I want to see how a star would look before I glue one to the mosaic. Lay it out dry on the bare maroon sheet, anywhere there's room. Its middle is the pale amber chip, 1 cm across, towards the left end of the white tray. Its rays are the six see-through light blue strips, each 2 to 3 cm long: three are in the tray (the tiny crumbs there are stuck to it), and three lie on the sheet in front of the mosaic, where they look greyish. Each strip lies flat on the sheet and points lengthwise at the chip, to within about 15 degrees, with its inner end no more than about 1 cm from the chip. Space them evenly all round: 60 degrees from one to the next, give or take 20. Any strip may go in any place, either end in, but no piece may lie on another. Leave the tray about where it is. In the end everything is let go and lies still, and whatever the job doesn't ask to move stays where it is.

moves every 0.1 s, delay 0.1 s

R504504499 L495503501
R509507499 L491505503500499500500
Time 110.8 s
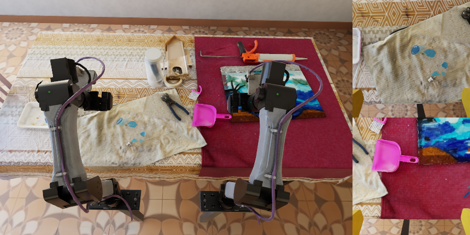C560 R566660359499588548600500500093 L430661359500587550600500500093

R521518496498498500500 L478513507500496500500
R532524495499496500500 L467520511500495500500
R543534494498491500500 L452530516500491499500
R549539495498487500500 L444535522501490499500
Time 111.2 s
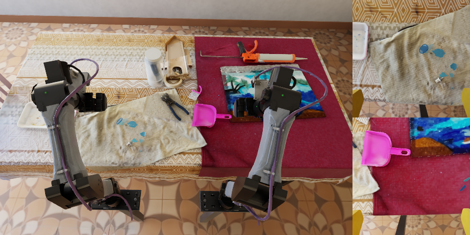C560 R577669355501591542600500498093 L420666360494588547600501509093

R553544496497483500500 L437538526502487499500
R556549498495480500500 L434537529503485499500
R556552498495478500500 L432536529504483500500
R557552497495477500500 L431536529504481500500
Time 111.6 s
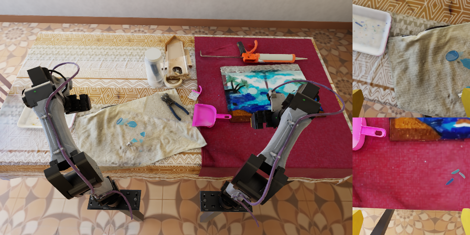C560 R597685352496595532600502507093 L398680365487589543596501527093

R554549495496478499500 L430537528503478500500
R552546495497480499500 L427538527503476501500
R546538496498483498500 L424537525502475502500
R543532497499486497500 L421532525503475503500
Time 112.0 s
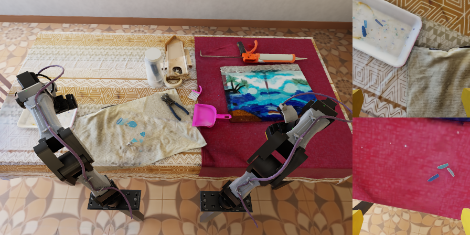C560 R615705348489597523597505524093 L375698373480591536587499550093

R538522499501489497500 L422525526504476504500
R533516499501492497500 L426522524505478504500
R524510499501494498500 L435520520504482504500
R517506499501496498500 L443519517503485503500
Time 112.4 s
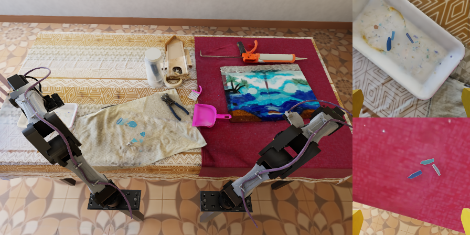C560 R624711348490597522595502531093 L357707379473590533577500564093

R510502499501497499500 L453515513502488502500
R507499499 L461512511502490502500
R505499499 L471508507502493502500
R504499500 L479506505501494501500
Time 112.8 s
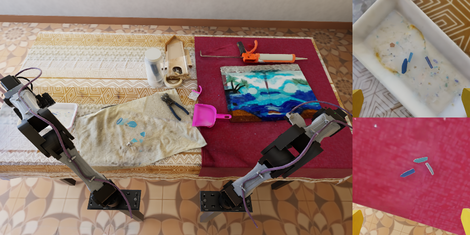C560 R626712348492597522594500533093 L345712382469590531571500571093

R503499499 L485503503501496501500
R503499499 L489501502501496501500
R501499499 L492501500500497500500
L492501500
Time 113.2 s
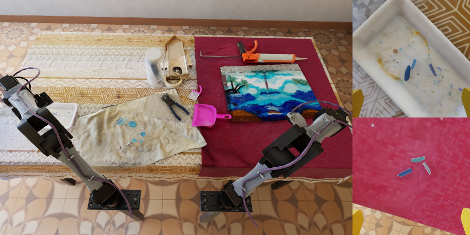C560 R627711348493597523594499533093 L343712383468589532570500572093

R497500499 L492502500
R496500499 L493503499
R496500499 L496505497
R496500499 L498504497
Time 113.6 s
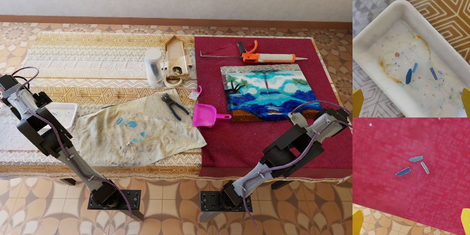C560 R628711348492597523594500533093 L341713384467589531569500573093

R496500499 L500501498
R497500499
R498500500
hold
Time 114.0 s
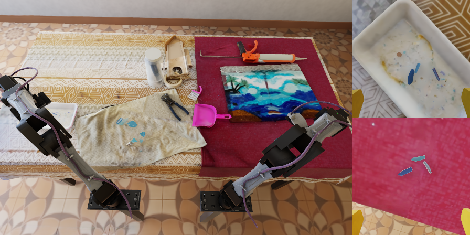C560 R627711348491597522594501533093 L341713383467589531568500573093

hold
hold
hold
hold
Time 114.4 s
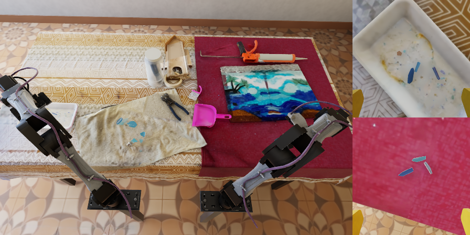C560 R627711348491597523594501533093 L341713383467589531568500573093

L496503502500501501486
L493505504500501501486
L483512507500503500460
L475518510500505500460
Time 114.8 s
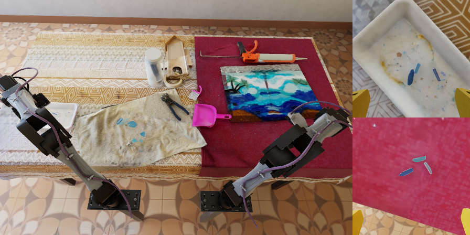C560 R627711348491597523594501533093 L340714384467589531568500574064

L472525509499506500469
L476530508499507499488
L486529507499507498500
L493525507500507498500
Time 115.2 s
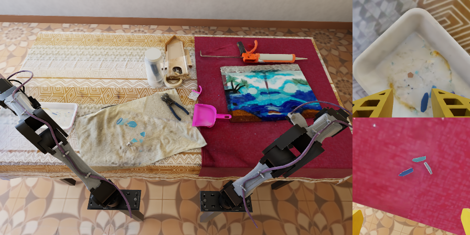C560 R627711348491597523594501533093 L329724386466590529569502573033

L499516506501506498500
L501509506502505499500
L501502507503504500500
L500499507503504501500
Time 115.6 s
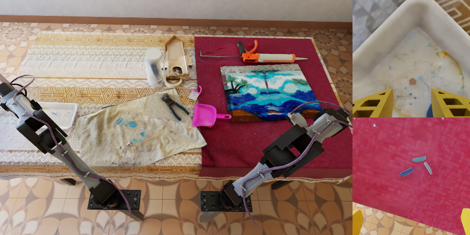C560 R627711348491597523594501533093 L329729386469591528570502571033

L500499507503504501500
L500499507504504501500
L500499506504503500500
L500500506503503500500
L501500505502503500500
L501501503
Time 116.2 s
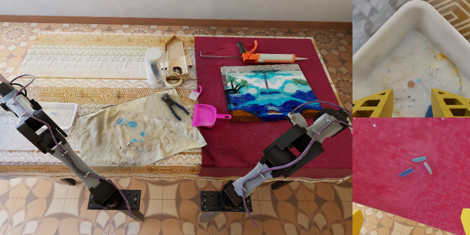C560 R627711348491597523594501533093 L329728387469590531572501570033

L501501502
L501502500
L501503499
L501503498
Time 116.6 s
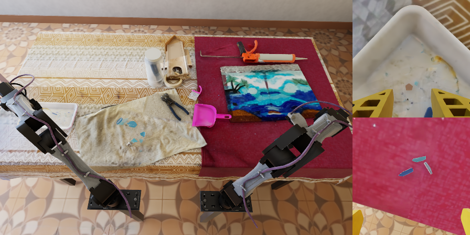C560 R627711348491597523594501533093 L329728388469590532573501569033

L501502498
L501502498
hold
hold
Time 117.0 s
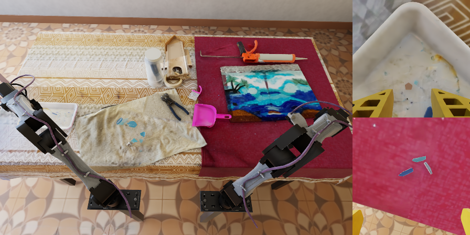C560 R627711348491597523594501533093 L329729388470590531573501569033

hold
hold
L498505499500503500489
L497510498500507500489
L497518498499508499495
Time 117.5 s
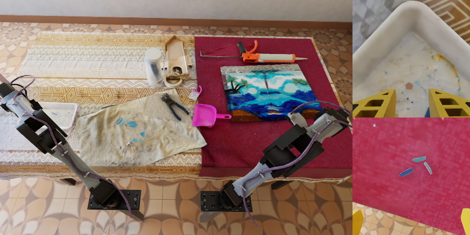C560 R627711348491597523594501533093 L328729387470590532575501567022

L497526498499509498500
L500527500498507498500
L501523502499505498500
L501514504
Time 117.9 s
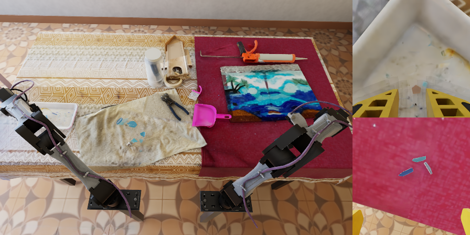C560 R627711348491597523594501533093 L328736386474591532578501563022

L501509504
L501507504
L502507503
L502506502
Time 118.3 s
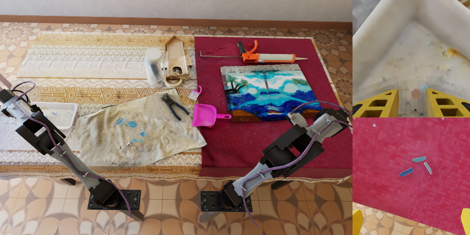C560 R627711348491597523594501533093 L327737386473591533578501562022

L502506502
L503507502
L502506502
L502505501
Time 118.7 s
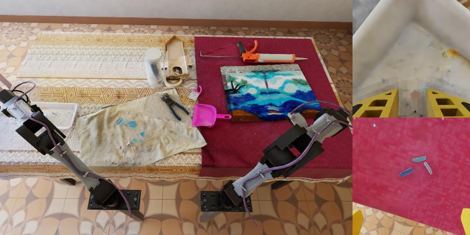C560 R627711348491597523594501533093 L328738386474591533579500562022

L502502501
L501501501
hold
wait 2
L501501500500500500478
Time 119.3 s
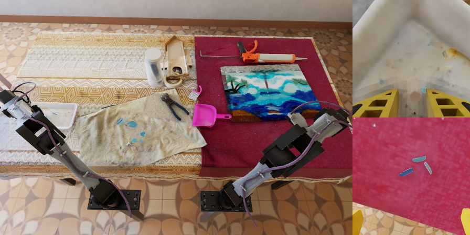C560 R627711348491597523594501533093 L328738386474591533579500562022

L501501500500500500478
L501501500499500500493
L501501499499500499493
L501501499499499499493
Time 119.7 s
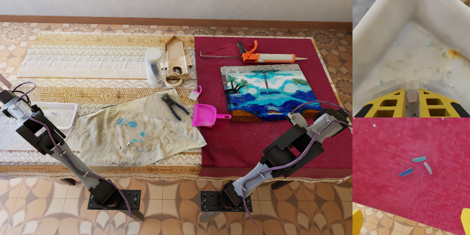C560 R627711348491597523594501533093 L327738387474591533579500562008

hold
hold
L500501498
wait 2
R499500501499504499491 L499491500501500501493
R498499502499507499491 L498481501502500503493
R496506504496519499474 L497467502504500505493
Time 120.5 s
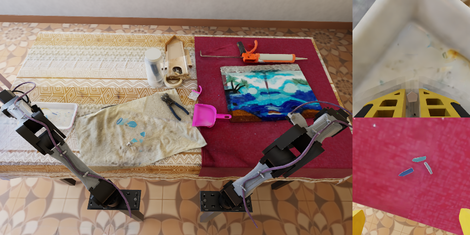C560 R626712348490597522595502531085 L327738387474591533579500562008

R496510506494530498478 L497453503505500507493
R497511507491545497465 L496442503507500509493
R499507510490555495475 L496430503508500511493
R503503510490561494480 L512412511510501513493
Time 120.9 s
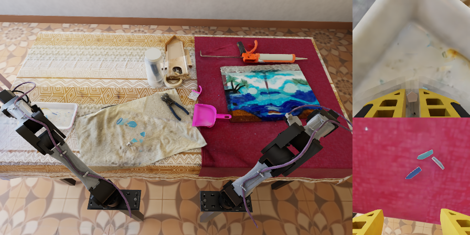C560 R623719348492599514600509498040 L328736386474591533579500562008

R505501508489564494491 L527398521512502514493
R506503505491560496495 L549394531512505514493
R505506504491556498500 L565397540513508514493
R504515505493541498500 L575418538511510511493
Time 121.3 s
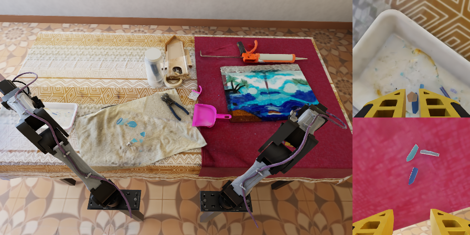C560 R622722350497600504580505440032 L345714395472587541584501554008

R503522507495528497500 L575437533509510509493
R504518507498516496500 L572458527507510507493
R505515506499509495500 L571470524506510505493
R505510504499505495500 L573474522506511505493
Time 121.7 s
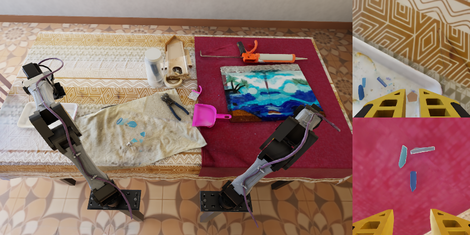C560 R621727351497600502569504428032 L369711403479587544591501542008

R506506504499503495500 L574472522507513505493
R505503504499501495500 L575468521509514506493
R504502503499501496500 L575465519510515506493
R503502503498501496500 L576466516510516505493
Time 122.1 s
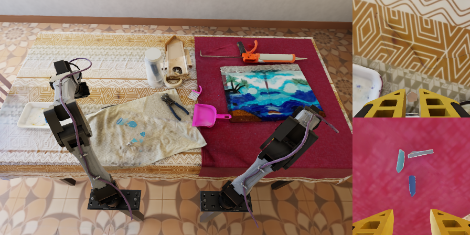C560 R622728351498600503568504426032 L397715408489590543597500524008

R503502503498500496500 L577467514510516504493
R502502502498500497500 L578469510510517504493
R502502501 L579470507510518503493
R502501499 L579471503510518502493
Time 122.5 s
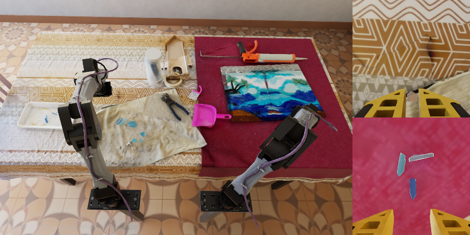C560 R623728352501600501568501426032 L428716410501591542600500500008

L579471501510519502493
L579472496509519501493
L580473493509520501493
L580472488509521500493
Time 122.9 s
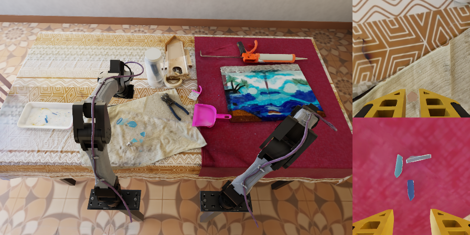C560 R623728352501600501567500426032 L455718407510592539597499477008

L580471485509521500493
L579470481510521499493
L579469478509521498493
L578470473509521498493
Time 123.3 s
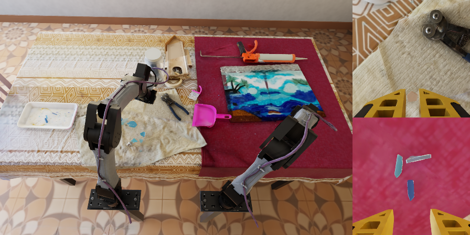C560 R623728352501600501567500426032 L482719400518592535589499455008

L577470472509520497493
L576471468508520497493
L575472466508519496493
L574474464507518496493
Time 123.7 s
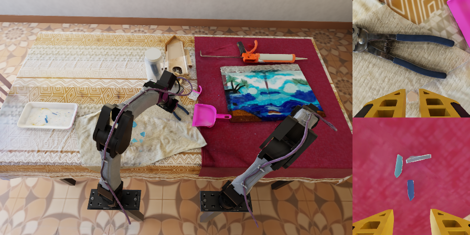C560 R623728352501600501567500426032 L504719389525592530578499437008

L574475464507518496493
L573479462506516496493
L571486459505515496493
L566495454503513498493
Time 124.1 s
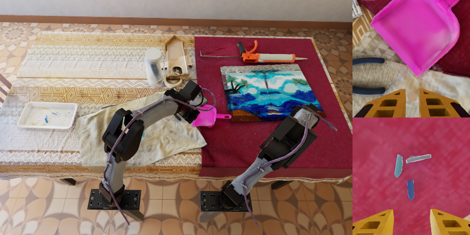C560 R623728352501600501567500426032 L528717375534591526562499421008

L564497453503511498493
L559499455504509497493
L554501457504507497493
L545507466504505496493
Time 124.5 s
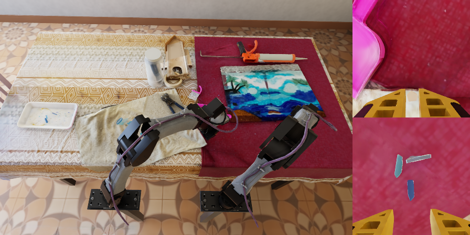C560 R623728352501600501567500426032 L547723356535592517548498412008

L541510476505503494493
L532511489506500493493
L526510498506498493493
L519504504506498493493
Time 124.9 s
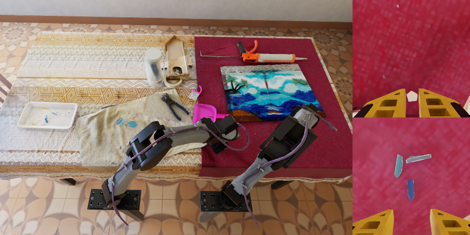C560 R623728352501600501567500426032 L556732347535592515544498410008

L514501506506497494493
L511495506505498494493
L509492505505498495493
L507491503505498495493
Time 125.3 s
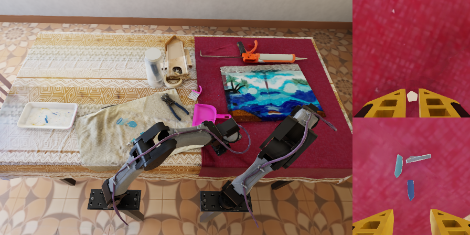C560 R623728352501600501567500426032 L558734348536592516544498410008

L506491503504498496493
L506491502504499496493
L506491502504499496493
L505492502504499496493
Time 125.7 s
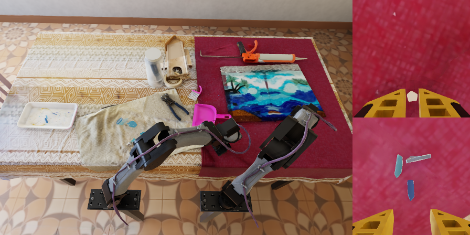C560 R623728352501600501567500426032 L558734348537591518545499411008

L503491502503499497493
L503490502502499497493
L503488503502500497493
L502489502
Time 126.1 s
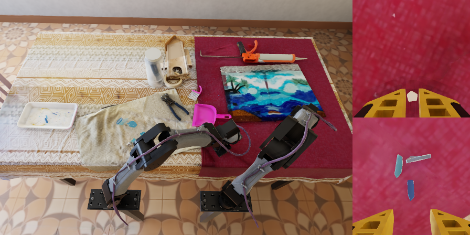C560 R623728352501600501567500426032 L559735348538590519546500411008

L501490501
L501490500
L501490501
L501492500
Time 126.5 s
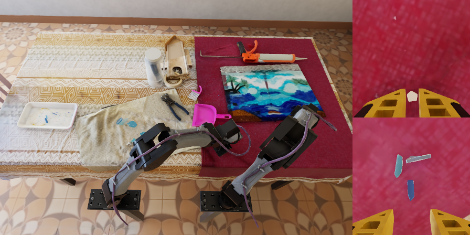C560 R623728352501600501567500426032 L559734348539590520546500411008

L500496500
hold
hold
L499502500
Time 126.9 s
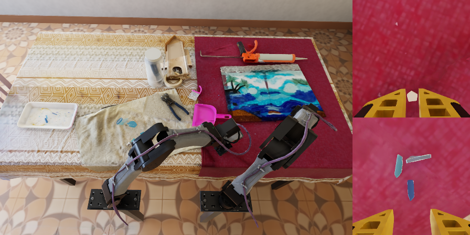C560 R623728352501600501567500426032 L559732348540589521546500411008

hold
L499502500
hold
hold
L499502500
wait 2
R500506501500500501489 L499505500
R501511502499499501489 L499509500499500501493
R501519502498499502494 L499514500499499502493
R502524502 L500518501
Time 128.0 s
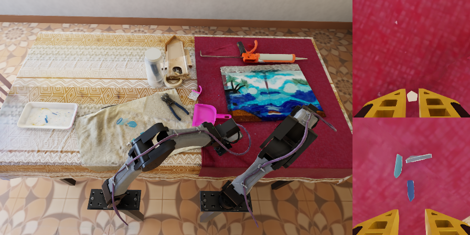C560 R622731351499600499567500426021 L559732348540589520545500411008

R503520503499499501500 L500521501498499502493
R505515505 L500525501498499503493
R506510506 L500526501498499503493
R507507507502499498500 L500528500498499503493
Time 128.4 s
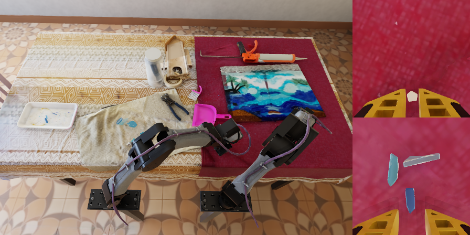C560 R622737351496600496567500426021 L559733348540589520545500411008

R506505506 L499527501498499503493
R505504505 L499525500498499503493
R505504505 L498524500498500503493
R505504505 L498524500498499504493
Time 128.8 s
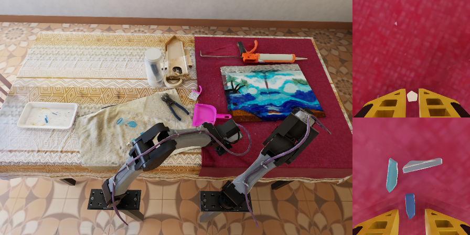C560 R622738351496600496568500426021 L560733349540589521545500411008

R505504505 L498524500498499504493
R504504504 L498524500498499504493
R504503504 L498520500498500503493
R504503504 L500510501
